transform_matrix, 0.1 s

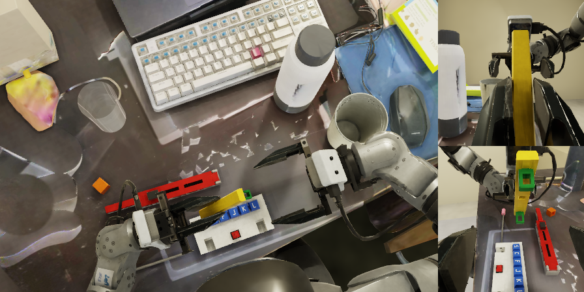R 175 -74 181, -1 99 -17, 100 0 -1, 78. L 180 8 181, 1 -93 38, -100 -1 2, 18. Camera 108 26 984, 19 -6 -98, -30 -95 0
right matrix: 0.013 1.000 -0.006 0.175 0.169 0.004 0.986 -0.074 0.985 -0.014 -0.169 0.181; gripper: 0.078
left matrix: 0.013 -1.000 0.011 0.180 0.379 -0.005 -0.925 0.008 0.925 0.017 0.379 0.181; gripper: 0.018

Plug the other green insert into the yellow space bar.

right matrix: 0.009 1.000 -0.004 0.171 0.370 0.001 0.929 -0.089 0.929 -0.010 -0.370 0.150; gripper: 0.079
left matrix: 0.012 -1.000 0.012 0.171 0.197 -0.009 -0.980 0.004 0.980 0.015 0.197 0.165; gripper: 0.003
